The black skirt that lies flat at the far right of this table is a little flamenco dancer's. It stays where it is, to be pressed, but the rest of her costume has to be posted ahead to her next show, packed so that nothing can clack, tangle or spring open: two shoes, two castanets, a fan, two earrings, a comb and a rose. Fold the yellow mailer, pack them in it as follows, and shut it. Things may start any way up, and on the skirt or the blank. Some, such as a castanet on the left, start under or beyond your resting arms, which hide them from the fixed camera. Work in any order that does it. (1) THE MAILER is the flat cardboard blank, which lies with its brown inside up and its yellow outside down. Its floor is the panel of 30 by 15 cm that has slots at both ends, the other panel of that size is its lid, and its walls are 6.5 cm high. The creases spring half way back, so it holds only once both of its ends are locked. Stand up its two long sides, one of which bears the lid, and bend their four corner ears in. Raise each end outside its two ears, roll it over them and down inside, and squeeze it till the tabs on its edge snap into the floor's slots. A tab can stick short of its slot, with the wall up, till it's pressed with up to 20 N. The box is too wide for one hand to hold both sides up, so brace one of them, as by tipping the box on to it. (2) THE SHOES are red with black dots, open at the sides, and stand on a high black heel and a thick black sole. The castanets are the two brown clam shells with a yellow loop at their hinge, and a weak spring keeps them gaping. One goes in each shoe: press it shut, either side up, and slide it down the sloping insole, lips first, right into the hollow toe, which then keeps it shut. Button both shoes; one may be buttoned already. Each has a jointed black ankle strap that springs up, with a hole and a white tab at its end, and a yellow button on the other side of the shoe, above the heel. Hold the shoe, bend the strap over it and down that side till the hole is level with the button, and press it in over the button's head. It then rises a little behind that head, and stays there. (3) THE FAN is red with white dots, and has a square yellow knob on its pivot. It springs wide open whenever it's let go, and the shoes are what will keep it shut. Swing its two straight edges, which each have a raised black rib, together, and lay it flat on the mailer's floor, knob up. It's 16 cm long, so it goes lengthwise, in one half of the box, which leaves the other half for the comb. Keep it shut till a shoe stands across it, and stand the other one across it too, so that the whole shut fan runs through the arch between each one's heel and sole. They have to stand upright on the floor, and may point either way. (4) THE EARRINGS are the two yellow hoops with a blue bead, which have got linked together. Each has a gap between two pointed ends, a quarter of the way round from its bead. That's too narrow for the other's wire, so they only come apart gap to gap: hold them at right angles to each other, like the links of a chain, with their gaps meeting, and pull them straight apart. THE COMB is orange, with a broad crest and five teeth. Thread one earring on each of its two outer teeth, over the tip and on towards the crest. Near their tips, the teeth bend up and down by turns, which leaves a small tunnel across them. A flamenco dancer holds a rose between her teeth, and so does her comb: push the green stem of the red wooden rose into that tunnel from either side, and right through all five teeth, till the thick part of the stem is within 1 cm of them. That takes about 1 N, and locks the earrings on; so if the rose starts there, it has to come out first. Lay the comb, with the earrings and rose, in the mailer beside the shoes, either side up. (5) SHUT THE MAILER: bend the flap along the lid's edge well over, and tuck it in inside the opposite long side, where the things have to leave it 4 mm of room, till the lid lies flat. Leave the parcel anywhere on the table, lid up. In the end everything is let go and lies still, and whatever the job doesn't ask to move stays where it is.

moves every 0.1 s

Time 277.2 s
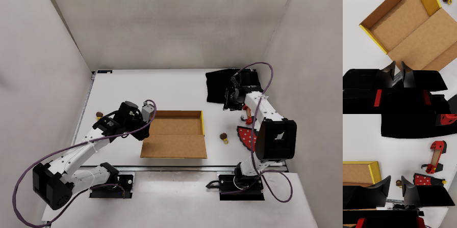C556 R572701392492586550599513493029 L466694354548577543574492433020

R539493512516495493500 L515476529500487488506
R540492512516495492500 L514476529501488488505
R541491512517495491500 L514476529501488487500
R528492508513495493500 L512477524502491489500
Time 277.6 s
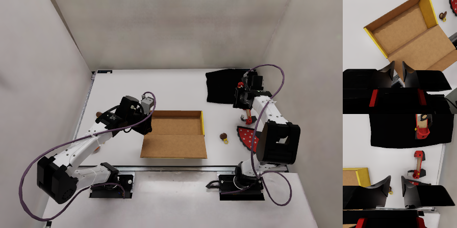C556 R587701397499578563600506494029 L469692361547575546581483444025

R528493507513494492500 L512477525502491489506
R530493508513494490500 L512476526502491489506
R537494507513495489500 L513475528502490489500
R541502507509497490500 L513475532501488487506
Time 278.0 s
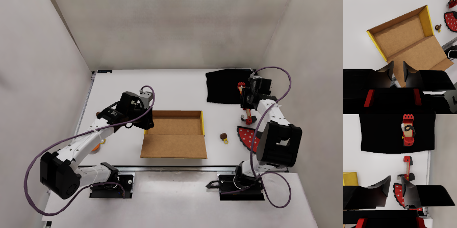C556 R599701399505571570600498494029 L471690366548574548585476453031

R538509508505497492500 L514473534501487486505
R526512507502497495500 L513475530502489487500
R518529503495498499493 L513475530502489487506
R512537500490498503493 L513474529503490487506
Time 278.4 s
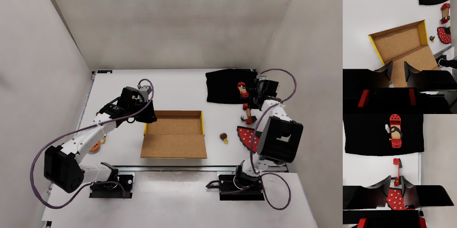C556 R608706401510571569600493493026 L473688372548571551587467464038

R510537500489499504494 L512474530503490488500
R507524500493499503500 L513473535502488486506
R502508499497498502500 L514472537502487485505
R498497498 L515470541501486483509
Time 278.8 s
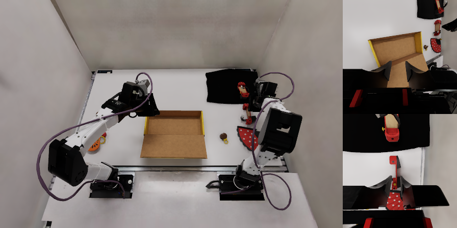C556 R611714401509577563600495492023 L475686379548568555587458476046

R498496499 L515470541501486483506
R498496498 L515469541502486482509
R498496498 L515469541502487482506
R498497498 L515469541502487482509
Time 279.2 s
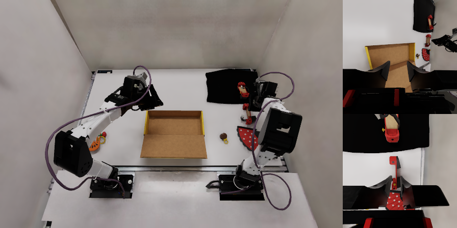C556 R611714401509577564600495492023 L479683389549565559584446490056

R498497498 L515468541502488482506
R498497497 L512471532503491485500
R497498497 L511472528504492487506
R497498497 L509473526504493488506
